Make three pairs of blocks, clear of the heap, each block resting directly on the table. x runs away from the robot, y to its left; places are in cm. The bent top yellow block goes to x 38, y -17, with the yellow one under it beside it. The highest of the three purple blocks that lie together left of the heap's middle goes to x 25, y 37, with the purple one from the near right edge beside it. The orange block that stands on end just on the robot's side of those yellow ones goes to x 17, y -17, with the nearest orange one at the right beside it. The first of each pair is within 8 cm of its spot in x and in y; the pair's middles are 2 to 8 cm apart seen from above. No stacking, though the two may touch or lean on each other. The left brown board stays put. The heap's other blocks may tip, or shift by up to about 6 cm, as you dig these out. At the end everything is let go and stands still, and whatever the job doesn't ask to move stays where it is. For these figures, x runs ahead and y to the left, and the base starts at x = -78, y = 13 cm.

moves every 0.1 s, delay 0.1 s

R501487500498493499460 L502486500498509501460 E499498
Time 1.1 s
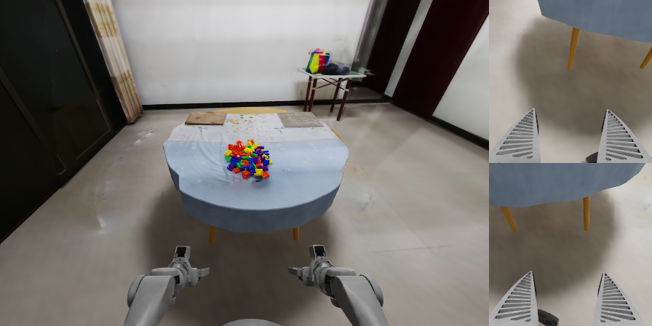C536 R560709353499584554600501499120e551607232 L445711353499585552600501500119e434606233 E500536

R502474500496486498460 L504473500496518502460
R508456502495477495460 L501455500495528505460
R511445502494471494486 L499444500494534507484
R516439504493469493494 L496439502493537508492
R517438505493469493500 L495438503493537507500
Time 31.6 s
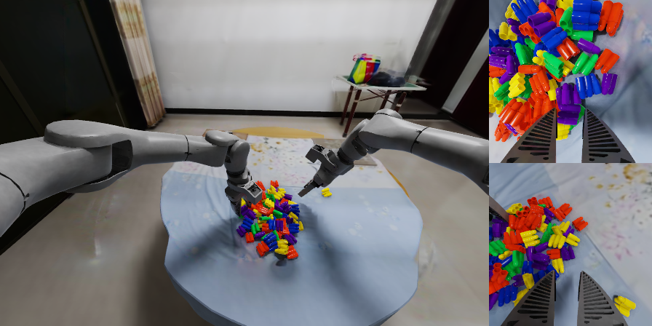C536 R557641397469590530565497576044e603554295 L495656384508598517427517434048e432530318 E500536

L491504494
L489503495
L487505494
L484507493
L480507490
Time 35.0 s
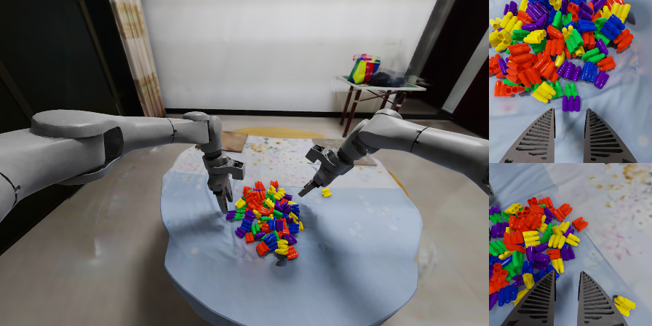C536 R557641397469590530565497576044e603554295 L480648383514599497476501403055e431526318 E500536

L501509500499499498500
L502518499499499497500
L505524498
L506524497
L506518497
L504514498
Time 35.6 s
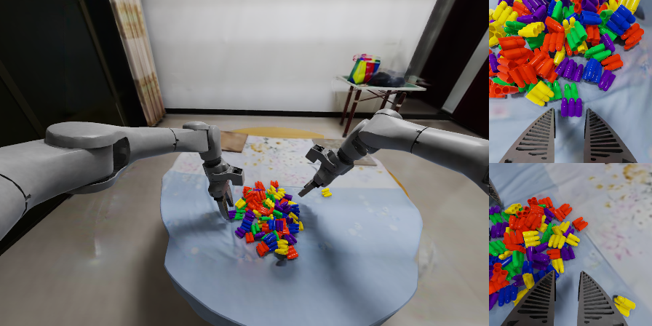C536 R557641397469590530565497576044e603554295 L480657383516599497478500402055e433531318 E500536

L503511499
L502510500e510501501
L501506500e508499501
L503499503
L503499501500501499460
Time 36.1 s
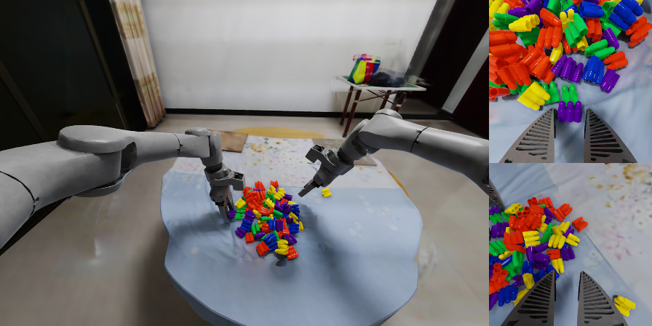C536 R557641397469590530565497576044e603554295 L481661382516599496478500403055e436533319 E500536

L502500500500501499460
L501500499500501499461
L501500499500500499461
L502500500500500499461
L502493500
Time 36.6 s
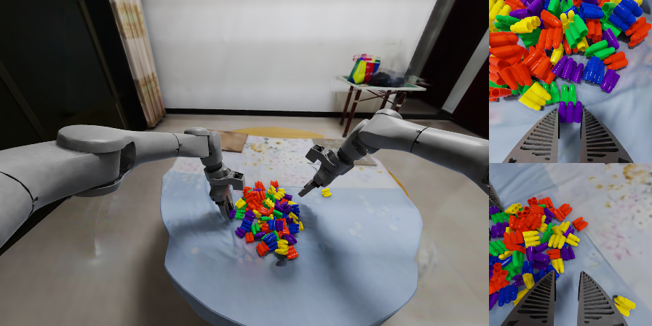C536 R557641397469590530565497576044e603554295 L481661382517599497477500403040e435532318 E500536

L501486500
L499478500
L498474501
L498483502e498487501
L498493502e502493501
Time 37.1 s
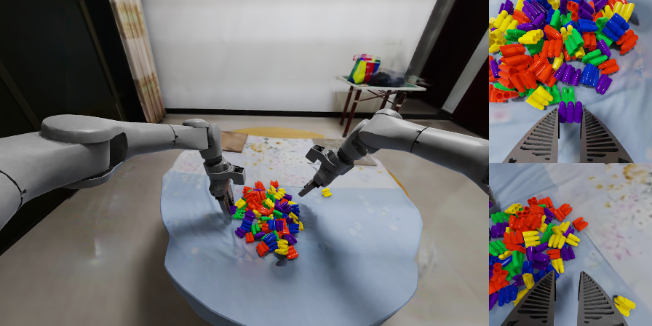C536 R557641397469590530565497576044e603554295 L482653382517598496477500403040e433528318 E500536

L498498503
hold
hold
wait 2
R488501499499496501500 L495501503502508502490
R476501498498492501500 L491501506504515504490
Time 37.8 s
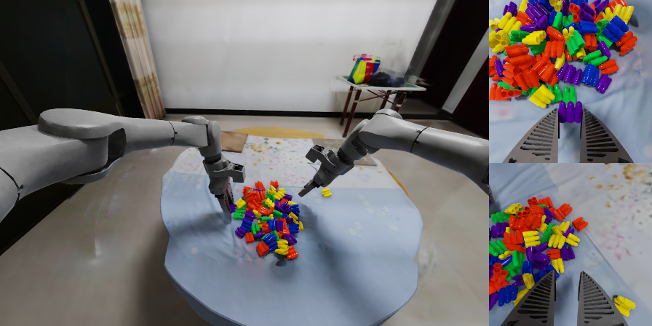C536 R557642397469590529564497576044e602554295 L481652382517599497475501403040e433526319 E500536

R460500498497486501500 L484500511507525507490
R450499499496482501500 L480500515509532509490
R444498500496480501500 L480499516509535510490
R442497501497480501500 L481499516510536510490
R453497501498484501500 L482499515510537509490
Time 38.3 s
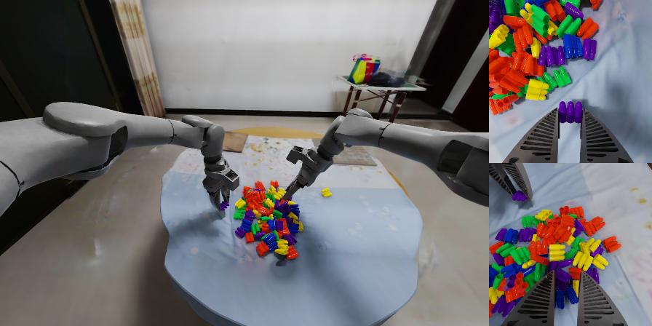C536 R536643394462591513542505591044e590553304 L472653389503600505432506427040e435524319 E500536

R464497501498488501500 L483499514509537509490
R482498501499494500500 L484499513509536509490
R492498502 L487499511510536509490
L484500512508529508490
L481501515506522506490
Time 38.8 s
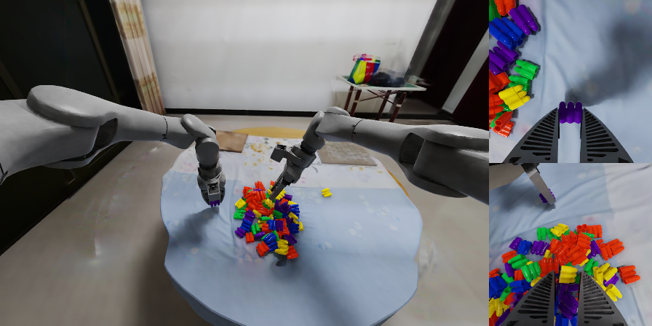C536 R524643394459591505529507595044e577552310 L463654396496597524402500482040e434520319 E500536

L480506515503511503490
L481512513
L488514508
L494514502
L498509500
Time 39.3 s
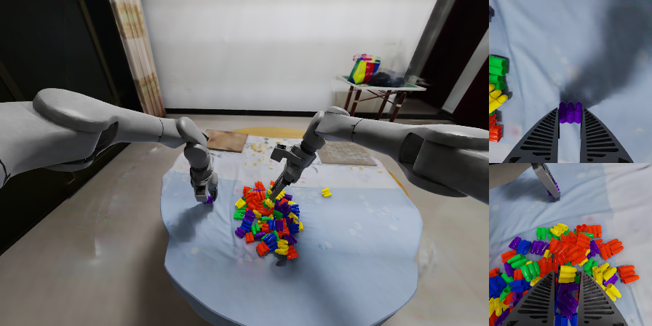C536 R524642395459591505529507595044e577552310 L456657402496596528400497496040e435521319 E500536

L498505500
L498502501500500501520
L498501501500500501520
L499501500500501500519
L499501499500501500506
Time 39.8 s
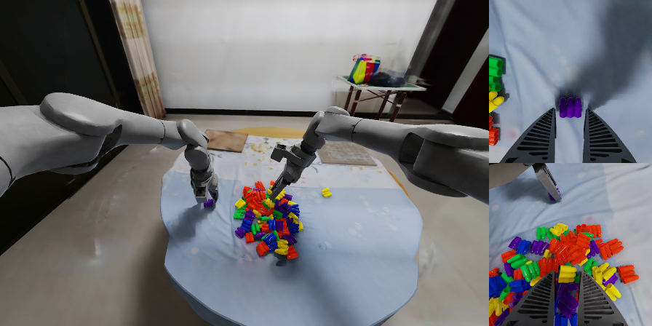C536 R524642395460591505529507595044e577552310 L456659402496596528400497496055e436523319 E500536

hold
hold
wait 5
R497509500500504503500 L500491498
R494518500501507507500 L501482496
R491524498500506506500 L502472496
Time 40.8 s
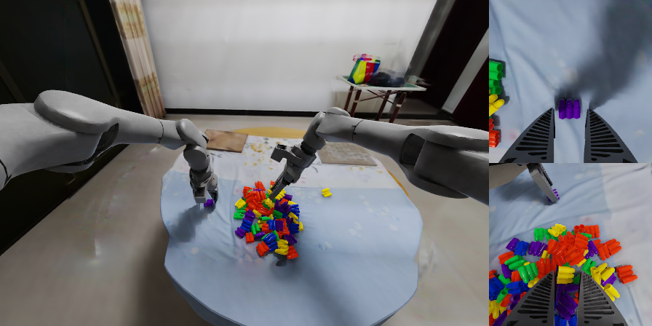C536 R524644396458590508532506595044e577553309 L455657401496596527400496497057e434521319 E500536

R492525497499503504500 L503467496
R488517499499501503500 L503462498
R489513499 L503460499
R492512497 L503474500
R495513496 L503490500
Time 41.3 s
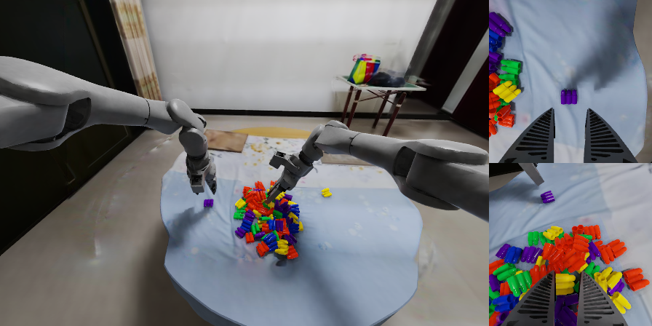C536 R520651397454588510535508594044e575558308 L455642399495596528400496497057e428510316 E500536

R499512496 L502499499
R501509497 L503500498
R500504499 L503500498
R499503499 L503500499
R499503498
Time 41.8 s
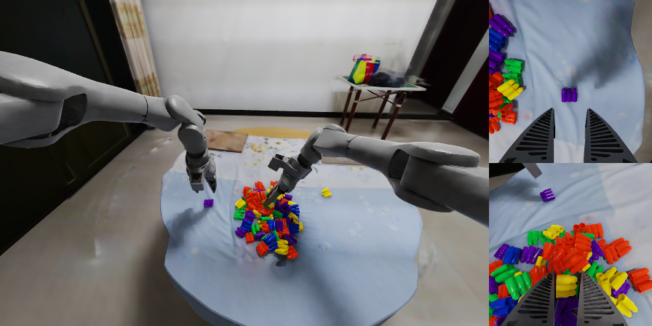C536 R520653396454588509535509593044e573559308 L456640399496596528400497497057e427509316 E500536

R499503498
R501503499
R501502500
hold
hold
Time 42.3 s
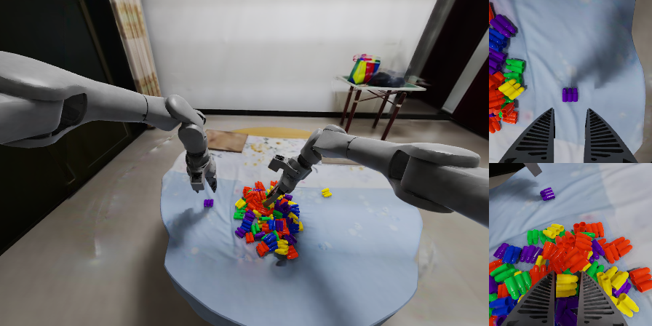C536 R520654396454588509535509593044e573560308 L456640399496596528400497497057e427509316 E500536

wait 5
R499501500
hold
R500501500500500500460
R500501500500500500460
R500501500500500500465
R500501500500500500465
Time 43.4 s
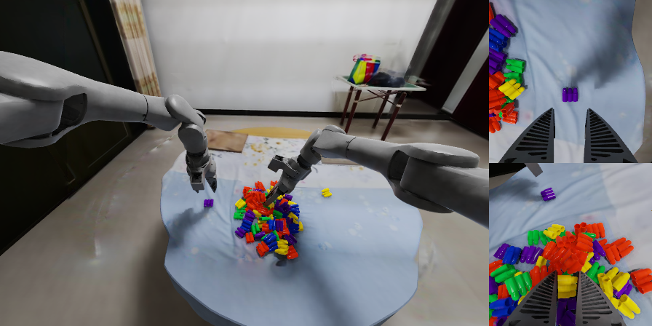C536 R519654396454588509535509593036e573560308 L456640399496596528400497497057e427509316 E500536

R500501500500500500465
R500491500
R500481500
R501468503
R500460504
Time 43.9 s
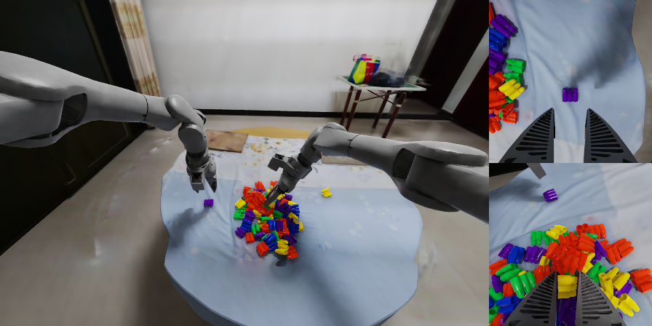C536 R519651395454588509534509593036e576558308 L456640399496596528400497497057e427509316 E500536

R500471503
R500486503
R499495502
R498496501
R498496501
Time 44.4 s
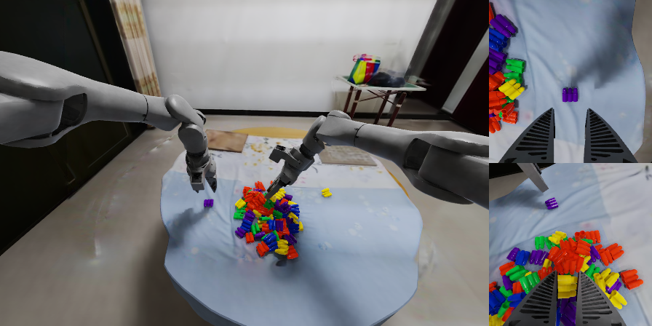C536 R520643395454588509535508593036e579555308 L456640399496596528400497497057e427509316 E500536

R498496501
R498497501
R499498501
hold
hold
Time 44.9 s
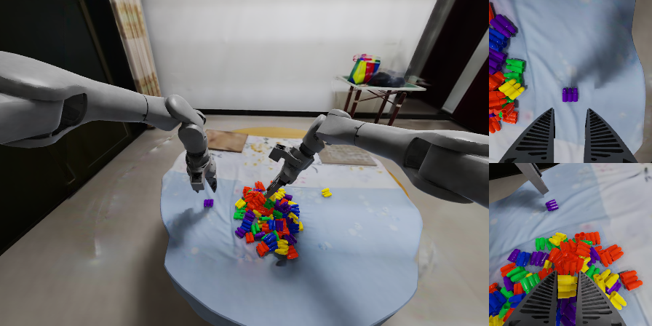C536 R520642396454588509535509593036e579554308 L456640399496596528400497497057e427509316 E500536

hold
hold
R513501501502499496490 L511501493499498499463
R526502502504498492490 L523502486498495499463
R550505505507496485490 L538502478497493498479
R564505506509495481490 L547503473496492497500
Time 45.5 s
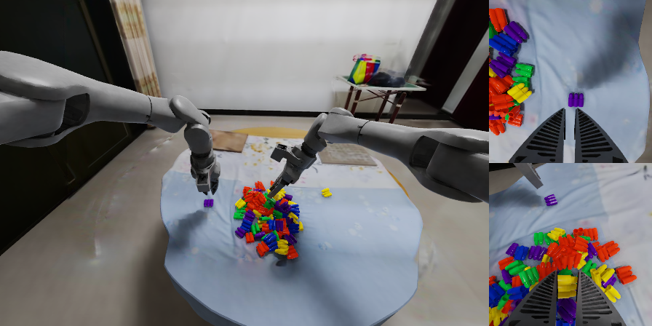C536 R525642396460591511533503594036e583553307 L462640395496597525400498492017e428509316 E500536

R570503507510494479490 L551503470495492497500
R571502507510494479490 L550504470495491497500
R570502508511494479490 L551504469495491497500e514508504
R570502508511494479490 L550504469495491497500
R566504506510494480490e522502484 L550506468495491497500
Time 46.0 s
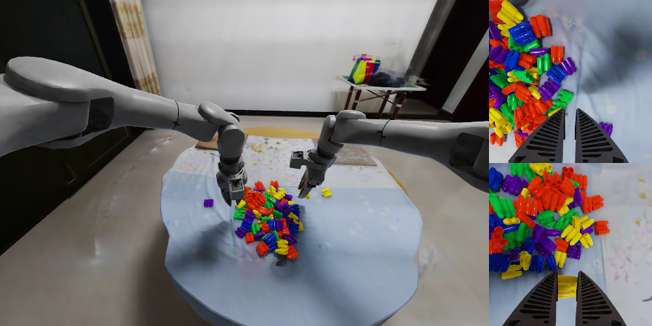C536 R558644398492597524519478596036e596548302 L488641379499599516403503477019e435511318 E500536

R562506506510495480490e519506484 L550505468495491497500
R552519500505497488490 L550505469495492497500
R545526498501499496490 L549505469495492497500
R535526500 L549504469495491497500e530503500
R526525498 L549504469495491497500e533502499
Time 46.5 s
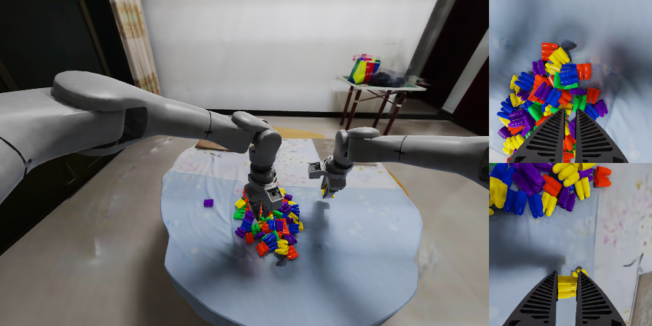C536 R584649401510593535509465593036e604549296 L513643363504600507408506462019e446514319 E500536

R514521498 L550503472496491498500
R509518497 L551503471496491497500
R503512497 L540504475496493498500
R501508497 L528504481497495499500
R501505498499499499520 L514502491499497500500
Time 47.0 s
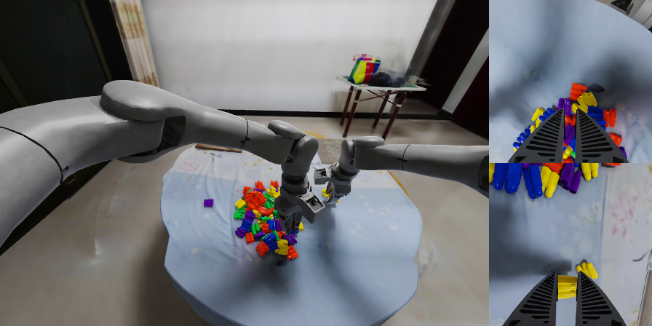C536 R589655400510593534509465593036e604552294 L536644349508600500414507449019e459517317 E500536

R501505498499499499520 L504501497e506497499
R501505498500499499519
R501503499 L498500504
R502502499 L498501503
R502501500 L498501502
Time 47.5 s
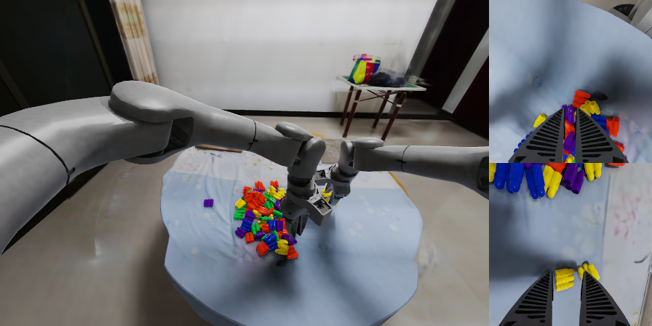C536 R589656400510593534508465593054e604552294 L538644347509600499415507448019e462517317 E500536

L498501502
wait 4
R500492497 L501511500
R499484494 L502521500
R497474494 L502527499
R497469496 L503527498
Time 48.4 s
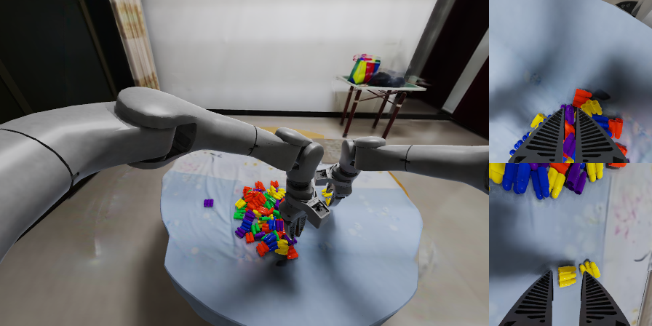C536 R589653398511594534508465593054e606551293 L538649348508600500416507447019e464520316 E500536

R498465497 L503523497
R498462497 L503519497
R499475500 L501511500
R500488502 L498506503
R500497501 L497503505
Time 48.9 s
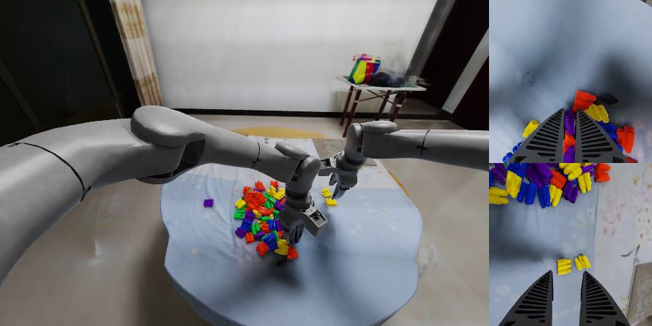C536 R588641396511593534508465593054e610545292 L538657348508600500416507447019e467526316 E500536

R499497501 L496503506
R499497501 L497502503e502497500
R499497501 L498501500e502496500
R499499501 L502499499
L502499498
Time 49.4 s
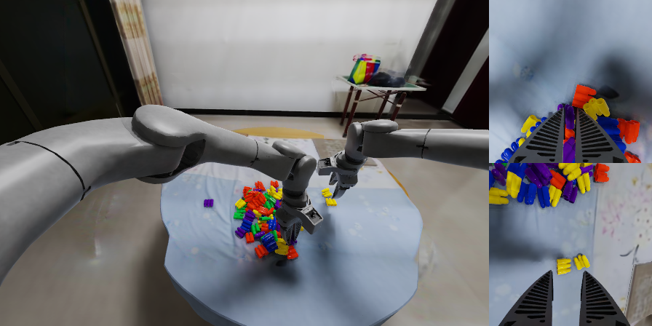C536 R588640396511593534508465593054e610545291 L537658351508600500415507447019e467526315 E500536

L502500497
L501500498
L501500498
hold
hold
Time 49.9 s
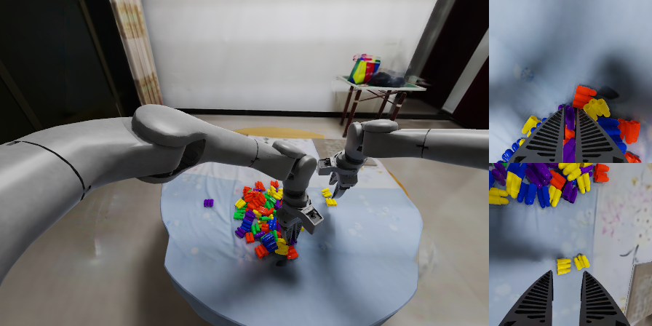C536 R588640396511593534508465593054e610545292 L537658350508600500415507448019e467525315 E500536

hold
hold
L500500500500500499481
L500501500500500499481
L499501501500500500490
L500500501500500500490
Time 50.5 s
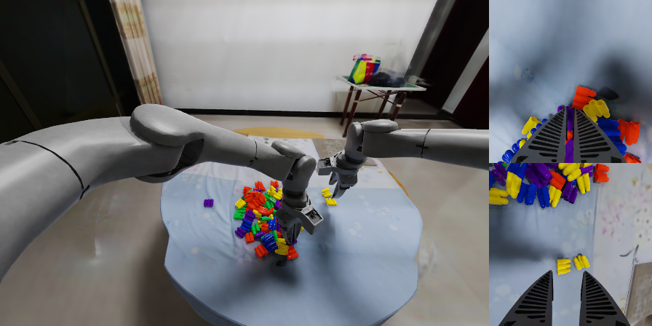C536 R588640396511593534508465593054e610545292 L537658350509600500415507448011e467525315 E500536

L500500500500500500490
L505497497
L510494495
L509481496
L504471499
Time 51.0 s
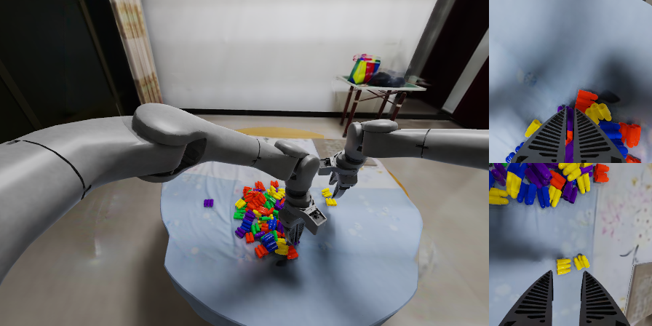C536 R588640396511593534508465593054e610545292 L539656349509600499415507448011e467524315 E500536

L500466502
L499466504
L499479504
L499492504
L499499501
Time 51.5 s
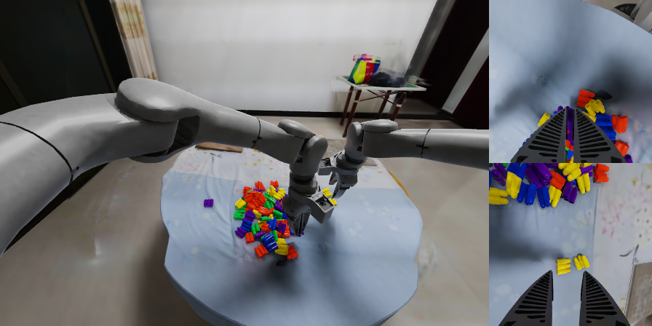C536 R588640396511593534508465593054e610545292 L540643348509600499415508448011e465516316 E500536

hold
hold
hold
L487500506500498500490
L475501511500497500490
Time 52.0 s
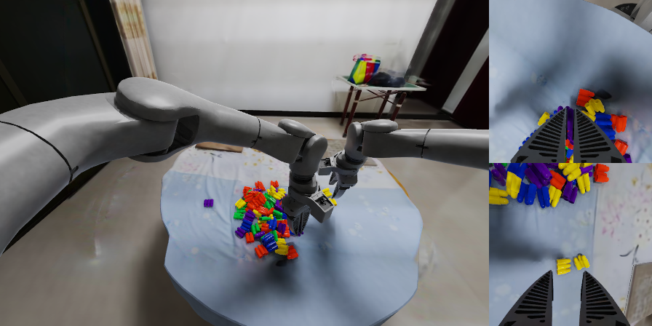C536 R588640396511593534508465593054e610545292 L539643349509600499415507448011e463516316 E500536

L457501519500495500490
L445502524500494499490
R486500498498494499470 L438502527501493499490
R473501495496489498470 L437501527501493499490
R454501493494481497486 L437501528501493499490
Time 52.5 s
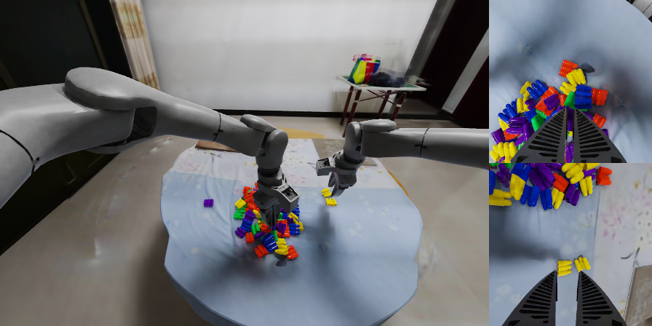C536 R585640395510594533503467594029e609544293 L516644358510600500421508439011e447513318 E500536

R441501491493476496500 L437501528501493499490
R436500491493473496500 L437502527501493499490
R437500491493474496500 L437502527501493499490
R437501490493474495500 L440505526501494499490
R436501490493473495500 L444507525501494499490
